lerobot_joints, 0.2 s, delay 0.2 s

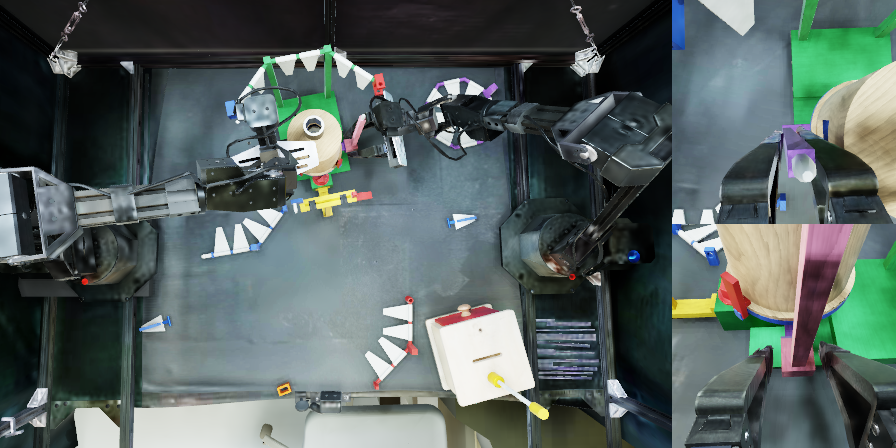R joints -49 25 31 -80 -49 37, 223 -47 48, -15 87 -47, 98 18 1, 36. L joints 12 13 11 35 71 -104, 189 107 126, 53 12 -84, 20 -98 -1, 10. Camera -20 6 857, 9 -2 -100, -1 -100 2
{"right_j1.pos": -48.6, "right_j2.pos": 25.1, "right_j3.pos": 31.1, "right_j4.pos": -79.8, "right_j5.pos": -49.2, "right_j6.pos": 37.4, "right_grip.pos": 58, "left_j1.pos": 11.9, "left_j2.pos": 13.1, "left_j3.pos": 10.7, "left_j4.pos": 35.3, "left_j5.pos": 71.0, "left_j6.pos": -103.8, "left_grip.pos": 15}

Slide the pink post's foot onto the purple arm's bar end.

{"right_j1.pos": -48.7, "right_j2.pos": 25.1, "right_j3.pos": 31.3, "right_j4.pos": -80.0, "right_j5.pos": -49.2, "right_j6.pos": 37.4, "right_grip.pos": 59, "left_j1.pos": 12.0, "left_j2.pos": 13.5, "left_j3.pos": 10.2, "left_j4.pos": 35.3, "left_j5.pos": 70.9, "left_j6.pos": -103.4, "left_grip.pos": 35}
